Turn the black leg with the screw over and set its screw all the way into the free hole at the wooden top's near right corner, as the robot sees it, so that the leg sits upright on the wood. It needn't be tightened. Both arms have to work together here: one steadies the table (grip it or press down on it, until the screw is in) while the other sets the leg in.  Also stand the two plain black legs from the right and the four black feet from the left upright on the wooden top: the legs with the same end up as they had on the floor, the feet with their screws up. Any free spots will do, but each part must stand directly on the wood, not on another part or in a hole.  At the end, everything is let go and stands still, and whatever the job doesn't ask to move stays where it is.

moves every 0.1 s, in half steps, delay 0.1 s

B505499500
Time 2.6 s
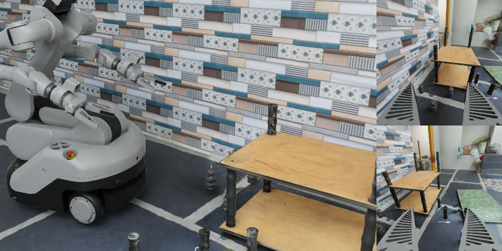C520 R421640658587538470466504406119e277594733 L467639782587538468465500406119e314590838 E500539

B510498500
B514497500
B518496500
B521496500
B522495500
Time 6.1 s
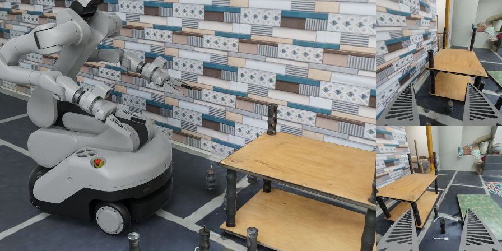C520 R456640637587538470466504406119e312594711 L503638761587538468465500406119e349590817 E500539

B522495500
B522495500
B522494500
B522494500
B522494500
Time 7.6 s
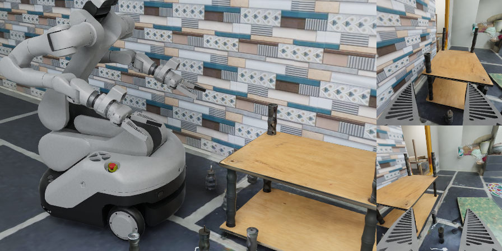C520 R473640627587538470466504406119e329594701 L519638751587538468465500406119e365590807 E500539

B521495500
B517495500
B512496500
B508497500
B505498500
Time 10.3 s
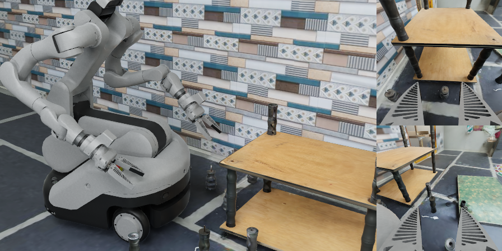C520 R455685614581556480475502403093e332601687 L536687736563569464448502414093e413625808 E500539

R481550484500496504500 L522556483506508511500
R473562480500496506500 L528564483509510512500
R485538484 L524538489507506506500e560508505
R484536485500496504500 L521540488507508506500
R476548481500494506500 L518558485506510511500
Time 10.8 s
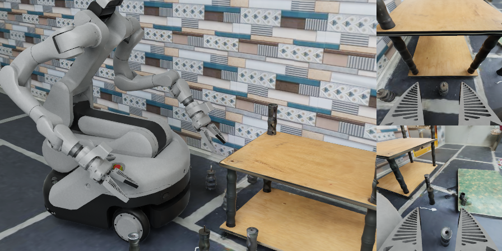C520 R449697611578560483478502403093e333605683 L540701732555575464443502418093e427628808 E500539

R469560480499494509500 L523566481507512512500
R484536485498496505500 L519538487505508509500
R482536485500496504500 L515538488507508506500
R473548485500496504500 L509556479508510510500
R467558480498494507500 L515566482509512512500
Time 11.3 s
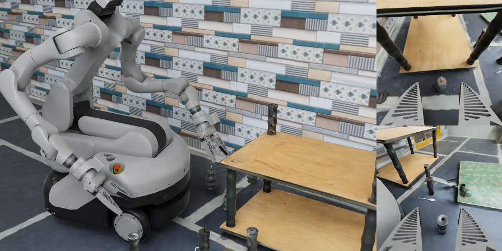C520 R441710609575565486481501402093e334608678 L541716727544582464435501424093e440629807 E500539

R482534487500496504500 L519536493506506504500
R491538486499496503500 L519536495505504502500
R491550486499496503500 L513552489504506505500
R494552489500496504500 L517552489503506503500
R502528495 L518526496
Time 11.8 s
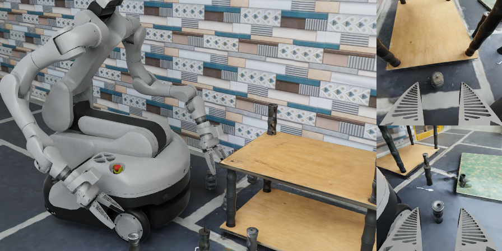C520 R436723606572568489484500401093e337612674 L543729724537586465431500428093e451630803 E500539

R509522496 L513520495
R512526498 L511524496503502501500
R512526498 L509526495
R512522498 L513518495
R512516498 L509514495
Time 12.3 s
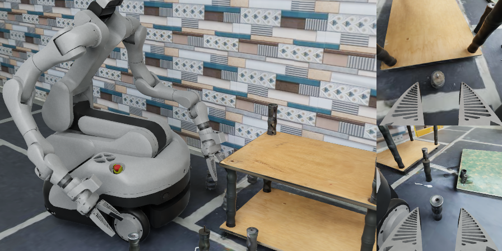C520 R436729605572568489485500401093e340616672 L544735723535587465430500428093e454630801 E500539

R513512500 L507510497
R513510500 L507508497
R511508500 L508508499
R511508500 L508508499
R511508500 L508508499
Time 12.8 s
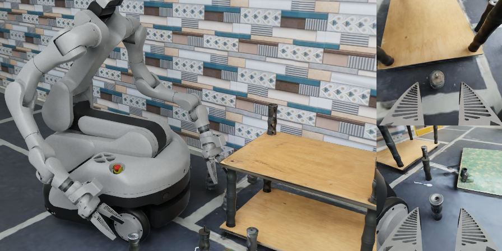C520 R437732605572568489485500401093e342618671 L544738723535587465430499428093e455631799 E500539

R512508498 L508508499
R512506498 L508504499
R510502498 L508500499
R509498501 L509498501
R507498502 L507498502
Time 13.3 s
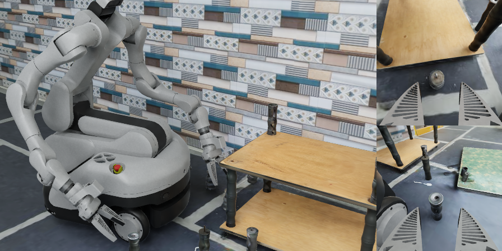C520 R437733605572568489485500401093e343619671 L544740722535587465430499428093e456631799 E500539

R507498502 L507496502
R506500500 L507496502
R506500500 L507498502
R507500502 L507498502
R509498501 L507496502
R508498499 L507496502
R508498499 L507496502
R506498500 L507498502
R506498500 L507498502
R508498499 L504498500
R508498499 L504498500
R506498500 L504498500
R506498500
R508498499
R508498499
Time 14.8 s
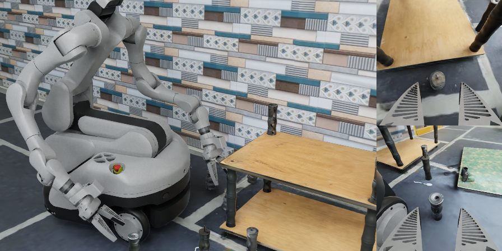C520 R437733605572568489485500401093e344620671 L545739722536587465430500428093e456631798 E500539

R506498500
R506498500
R506498500
R508498499
R508498499
R506498500
R506498500
R506498500
R522510502 L507516497
R536520506 L515532494
R549534501 L524546489
R551540498 L526548484
R548536497 L525542482
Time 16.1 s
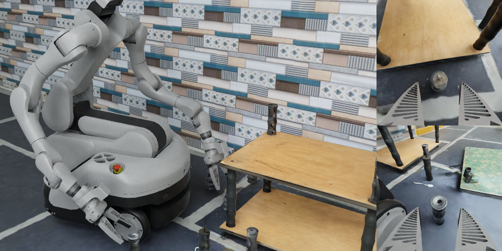C520 R446739606573568489485500401093e348623670 L548748721535587466430500428093e460631794 E500539

R528520496 L517522487
R523516493 L513516489
R521520494 L511522489
R524520495 L511522489
R521514494 L512516491
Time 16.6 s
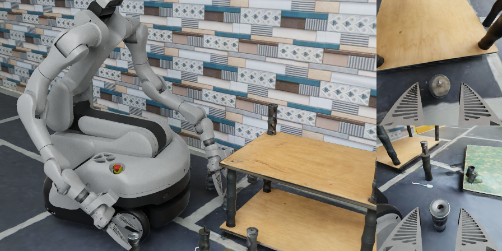C520 R451744606572568489485500401093e354628668 L551754718536587466430500428093e465632789 E500539

R519510495 L508514493
R516508496 L506510493
R509506496 L505506496
R509504496 L506504498
R510506498 L505506496
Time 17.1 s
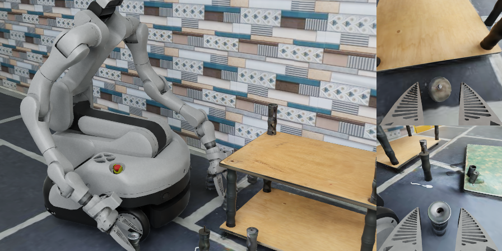C520 R454746605572568489485500401093e357630667 L553756717536587466430500428093e467631786 E500539

R512506498 L503508497
R511506496 L505508496
R509506496 L505508496
R507504497500498500460 L503504497500502500460
R506500498500498500460 L502502499500502500460
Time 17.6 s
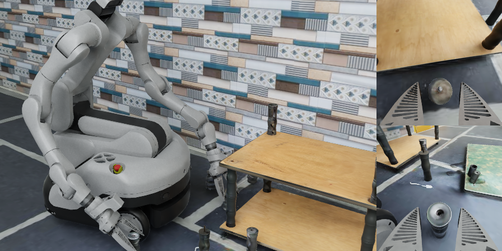C520 R455748605572568489485500401075e359630666 L554758716536587466430500429075e469631785 E500539

R504498500500500500460 L500500500498500501460
R503500501500500500460 L500500500498500501460
R501502502501500502460 L498500501500500500460
R498504501501500502460 L499500503500500500460
hold
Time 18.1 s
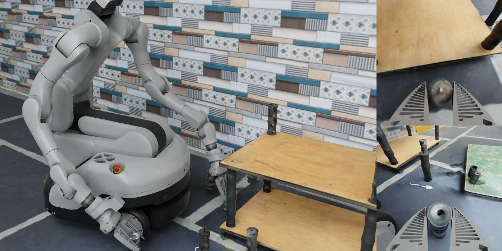C520 R456747605572568490486500401058e359631666 L554758716536587465430500429059e469631785 E500539

L497504503
L497504503
L497504503
L499502503
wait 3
R502478499 L498480501
R504456499 L498458501
R507428491501500497490 L495430504498500501490
